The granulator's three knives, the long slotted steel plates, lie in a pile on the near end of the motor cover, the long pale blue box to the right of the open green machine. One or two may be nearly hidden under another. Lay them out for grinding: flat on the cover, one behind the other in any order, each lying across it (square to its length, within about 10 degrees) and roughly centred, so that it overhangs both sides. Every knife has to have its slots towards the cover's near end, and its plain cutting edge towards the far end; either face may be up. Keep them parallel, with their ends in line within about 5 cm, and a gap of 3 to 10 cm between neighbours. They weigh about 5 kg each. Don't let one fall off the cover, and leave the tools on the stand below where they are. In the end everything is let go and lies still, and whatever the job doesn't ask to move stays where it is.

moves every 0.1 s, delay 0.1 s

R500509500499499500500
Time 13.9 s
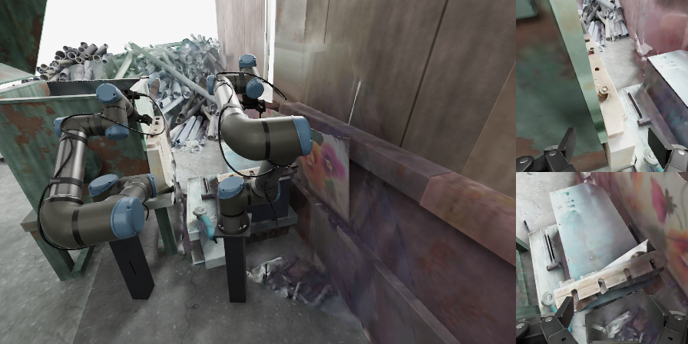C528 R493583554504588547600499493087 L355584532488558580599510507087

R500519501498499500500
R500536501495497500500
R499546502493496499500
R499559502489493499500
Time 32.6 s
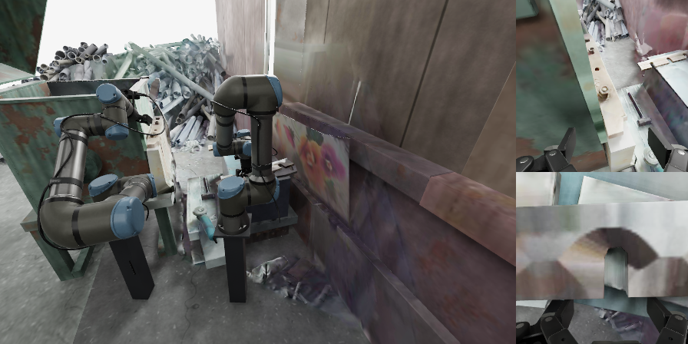C528 R487684555508600500588493546088 L355584532488558580599510507087

R492500510501504500500
R490500512501506500500
R489500515501507500500
R488499517500507500500
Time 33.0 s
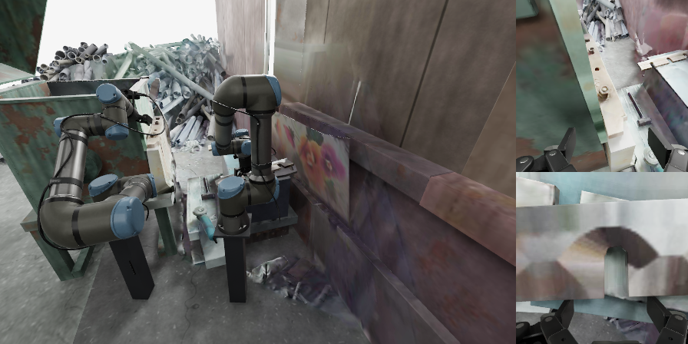C528 R484684558508600500591493540088 L355584532488558580599510507087

R487499517498507500500
R487499517497508499500
R488499517495509499500
R489498517495508498500
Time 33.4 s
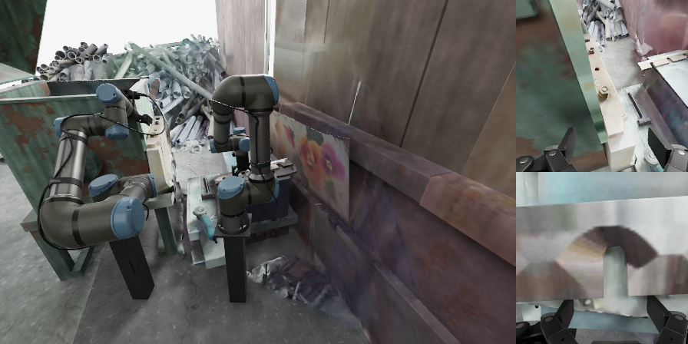C528 R480684563509599495595493531088 L355584532488558580599510507087

R490498516495507499500
R492499513496506499500
R493500512497505500500
R494500511498505500500
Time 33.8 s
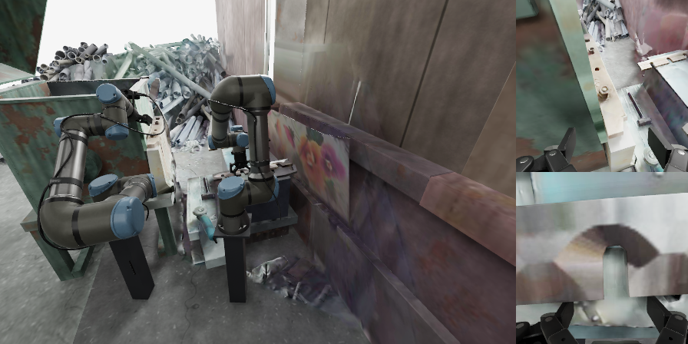C528 R477683568510599489597493524088 L355584532488558580599510507087

R495500511500505500500
R495500511500505500500
R495500511501505500500
R494499511500505500500
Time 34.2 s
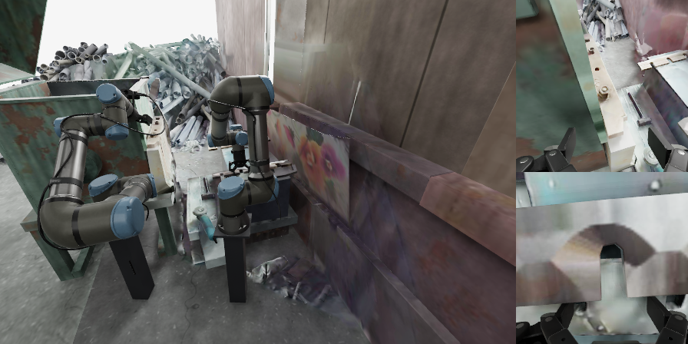C528 R475683572509599488598494518088 L355584532488558580599510507087

R495500511500505500500
R495499512500504500500
R495500512501505500500
R495499513501505499500
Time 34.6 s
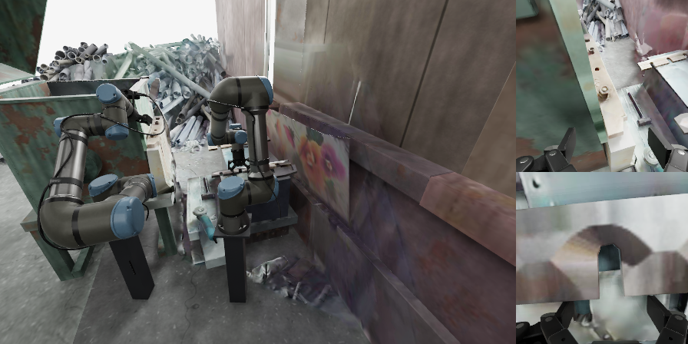C528 R473683575508599487599493513088 L355584532488558580599510507087

R494500517501506499500
R494500519501507498500
R494501520501508498500
R495501520501508497500
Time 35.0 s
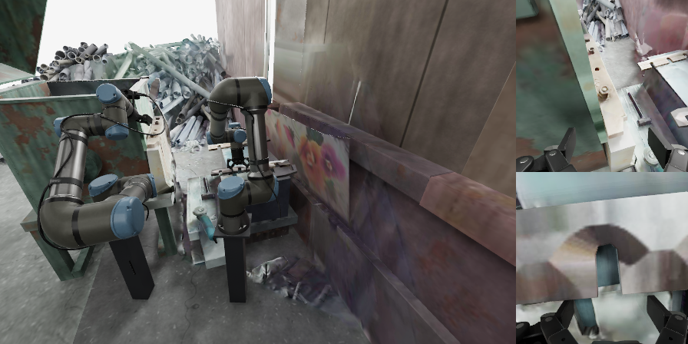C528 R471683581509599488600491504088 L355584532488558580599510507087

R496503520501507497500
R497504520501506497500
R498504520503506499500
R498503521504505500500
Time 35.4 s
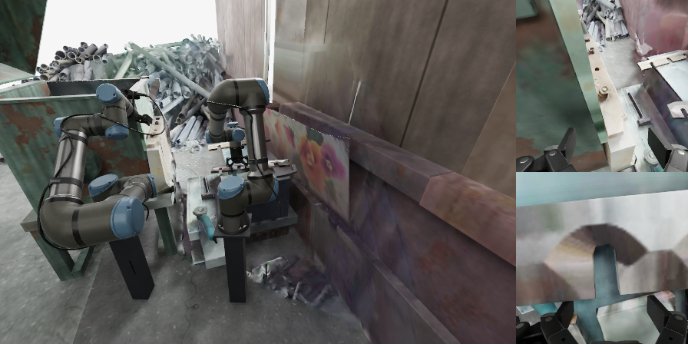C528 R470685588511599488599488496088 L355584532488558580599510507087

R499503521505504501500
R499504522506503502500
R499503522506502503500
R498503522506501504500
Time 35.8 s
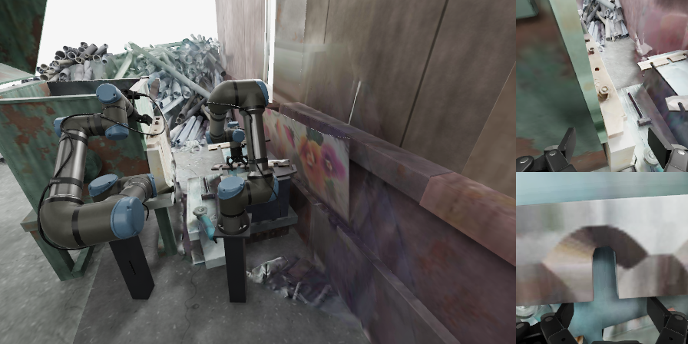C528 R469686595508599494599491491088 L355584532488558580599510507087

R498501521505500503500
R498501521505500502500
R498499519503500501500
R498499518
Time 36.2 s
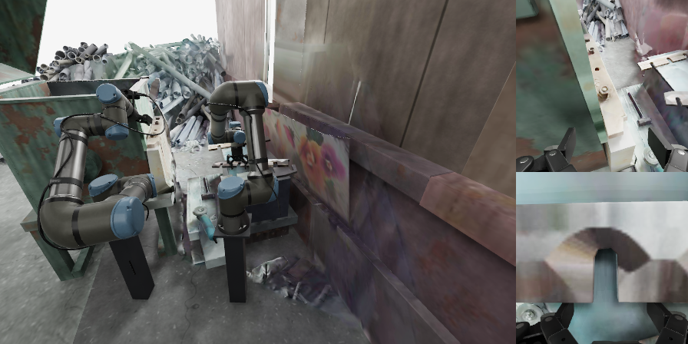C528 R468686602505600499599495490088 L355584532488558580599510507087

R498499515
R498500514
R498500512
R498499512
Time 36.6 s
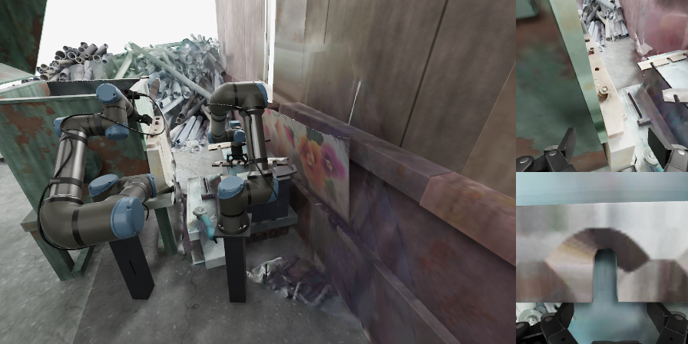C528 R468686606505600499599495490088 L355584532488558580599510507087

R499499508
R500499505
R501500503
R501500502
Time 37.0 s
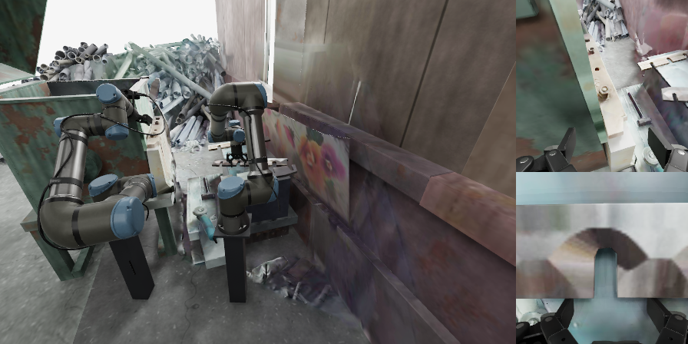C528 R467686608505600499599495490088 L355584532488558580599510507087

R501500502
R501499502
R501499502
R501499502
R511499498
R521499493
R534498491
R539497492500502500500
R542497494
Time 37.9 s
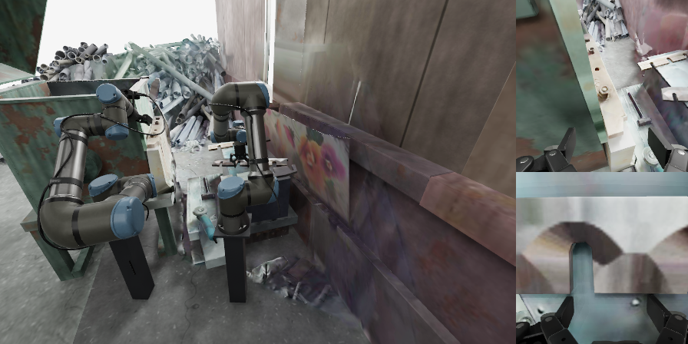C528 R477686605505600500599495490088 L355584532488558580599510507087

R541497495
R534498496501501500500
R528498499
R517498501
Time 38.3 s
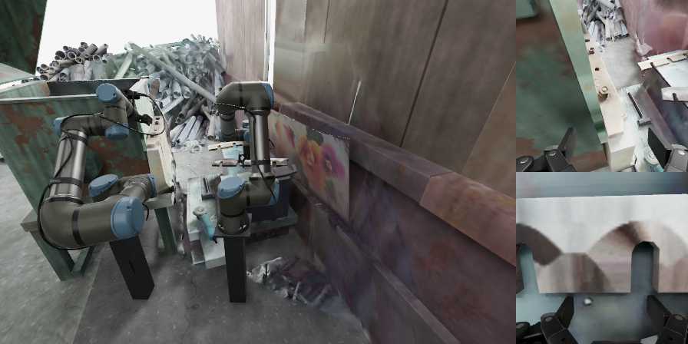C528 R490685604505600500599495488088 L355584532488558580599510507087

R511498503
R504499505
R503500506
R501501507
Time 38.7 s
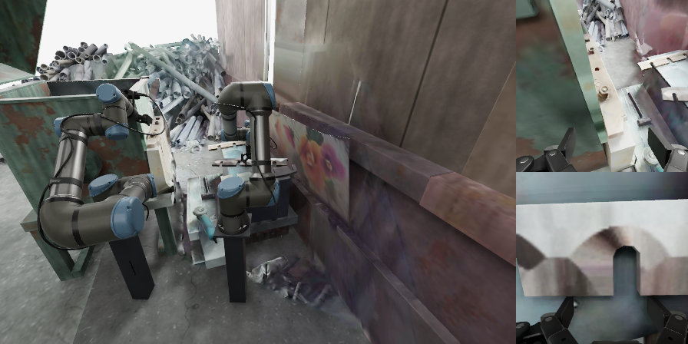C528 R492685605505600500599495488088 L355584532488558580599510507087

R501500507
R501499511
R501499514500499500500
R501499519500497499500
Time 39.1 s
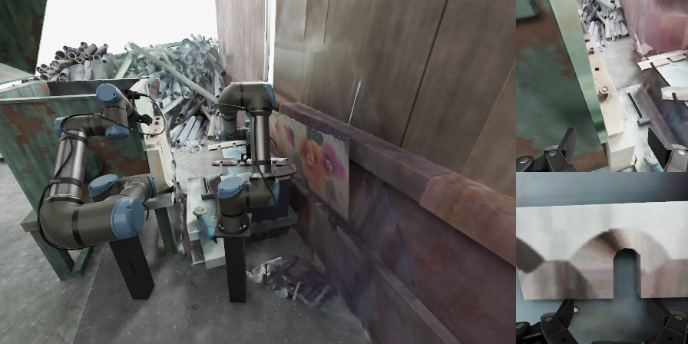C528 R492685608505600500599495488088 L355584532488558580599510507087

R501498520500495499500
R502498525500493499500
R501498527500492500500
R500498531500492500500
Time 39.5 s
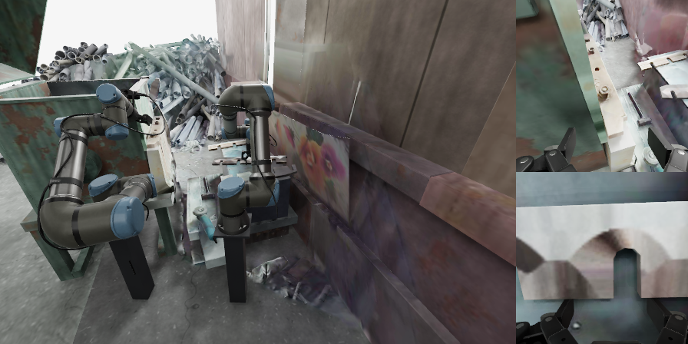C528 R493685611506600499600494493088 L355584532488558580599510507087

R500500500500500500500
R500500500500500500500
R500499490
R500500497
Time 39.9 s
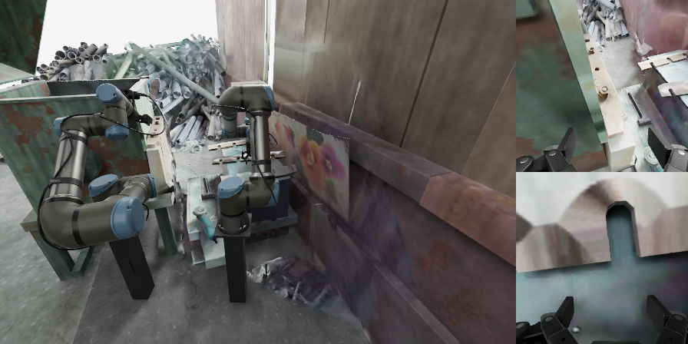C528 R492684615506600499600494496087 L355584532488558580599510507087

R500500496
hold
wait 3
R500499509500496500500
R501499518500493500500
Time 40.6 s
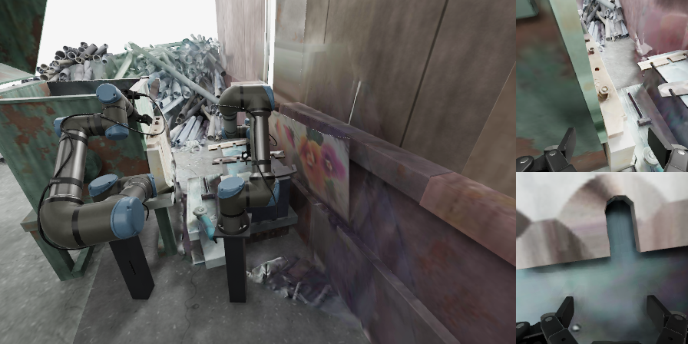C528 R492684614506600499600494496087 L355584532488558580599510507087

R501499525500490500500
R502500523500491499500
R501500518500494499500
R501500514
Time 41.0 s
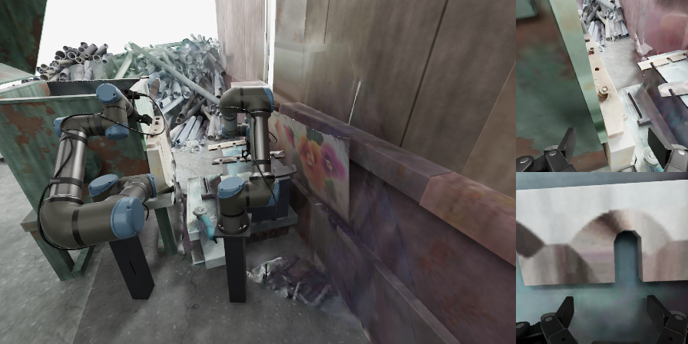C528 R493684622506600500600494508087 L355584532488558580599510507087

R499501509
R500501507
R500501505
R499501506
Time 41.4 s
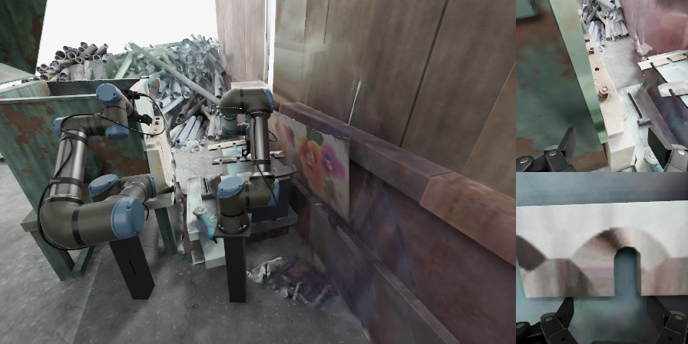C528 R492683625506600500599494508087 L355584532488558580599510507087

R499501507
R498501509
R497500510
R497500511
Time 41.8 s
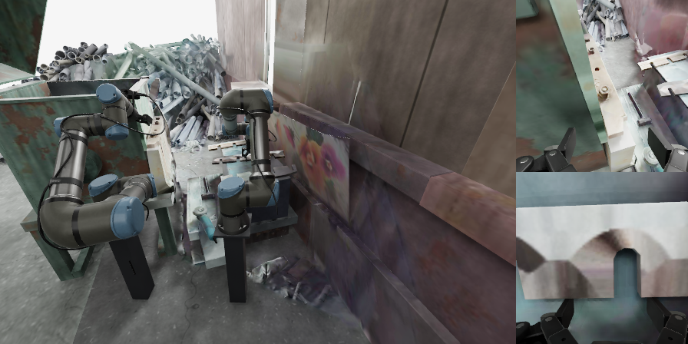C528 R492684627506600500599494508087 L355584532488558580599510507087

R496499513
R496500514
R496500515
R496500515
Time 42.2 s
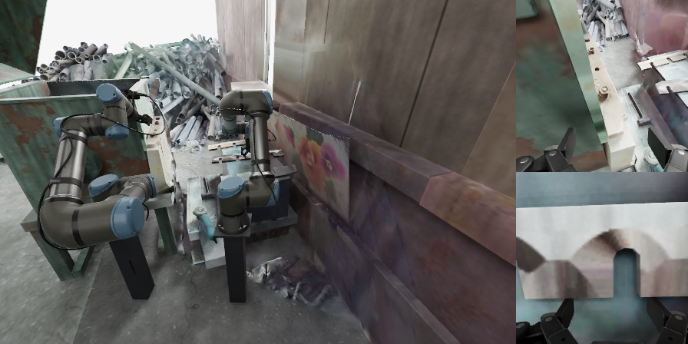C528 R491683631506600500599494508087 L355584532488558580599510507087

R496500516
R495500516
R495500516
R495500516
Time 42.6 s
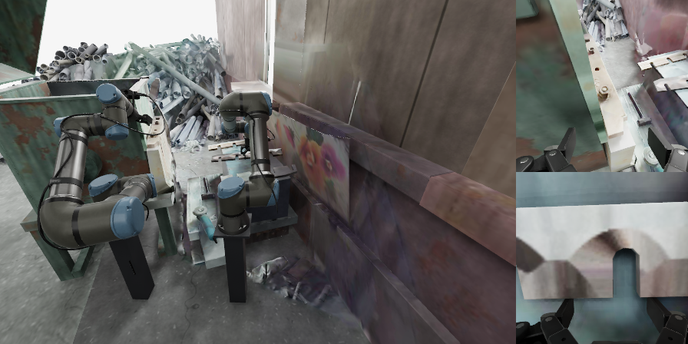C528 R489683636506600500599494508087 L355584532488558580599510507087

R496500516
R496500516
R497500515500499500500
R497500516500498500500
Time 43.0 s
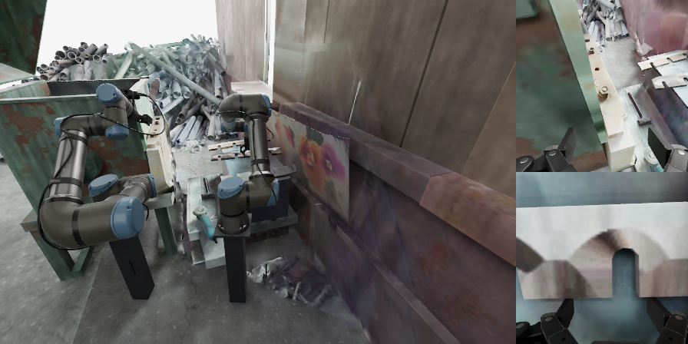C528 R488683642506600500599494508087 L355584532488558580599510507087

R497500516500496500500
R497500516500496500500
R497500516500495500500
R497500516500496500500
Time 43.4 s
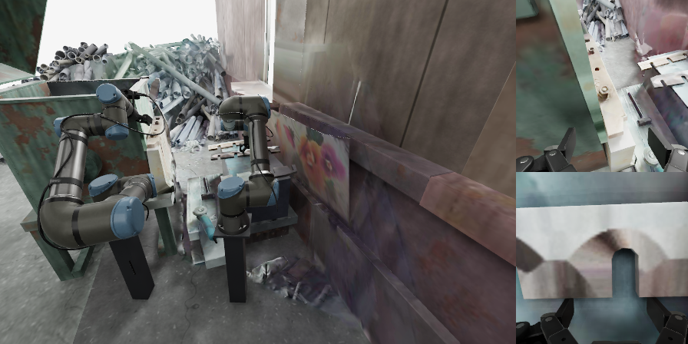C528 R487683647506600500599494513087 L355584532488558580599510507087

R496500516500496500500
R496501516500496500500
R496501516500495500500
R496501516500495500500
